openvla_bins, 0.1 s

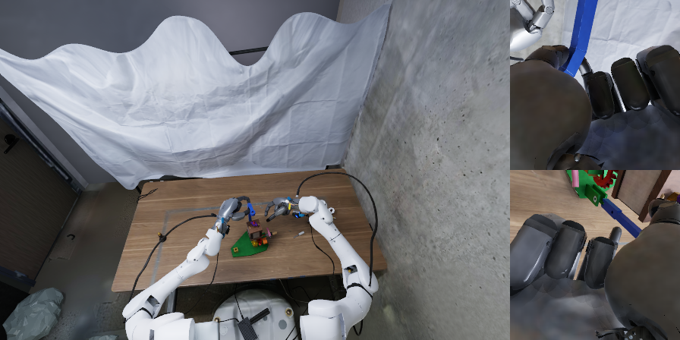R 66 245 1209, -48 85 24, 9 31 -95, 42, tips -73 -140 221, -72 -192 222, -31 -144 124, -10 -148 121, 4 -149 111. L -26 174 1175, 80 2 60, -30 -86 42, 12, tips -46 149 222, -45 170 222, -23 143 133, -4 147 129, 11 154 118. Camera 1311, -3 -66 -75

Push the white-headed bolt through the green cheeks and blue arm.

127 127 129 128 128 128 120 128 128 128 128 128 128 128 128 128 128 128 128 128 128 128 128 128 128 128 128 128 0 128 128 128 128 128 128 128 128 128 128 128 128 128 128 128
